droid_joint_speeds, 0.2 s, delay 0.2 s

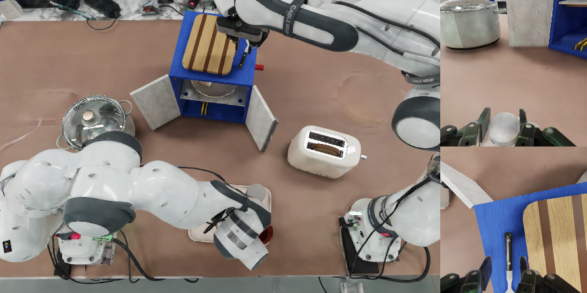R joints 35 24 11 -72 -4 95 -114, 496 -54 364, 0 0 -100, 33 95 0, 36. L joints -77 46 -24 -106 50 84 -165, 106 101 47, 70 56 -44, 61 -79 -4, 37. Camera -89 23 1036, 35 0 -94, -1 -100 0

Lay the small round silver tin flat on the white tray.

[0.00, 0.00, 0.00, 0.00, 0.00, 0.00, 0.00, 0.58, -0.11, 0.04, 0.14, 0.00, -0.03, 0.12, 0.00, 1.00]
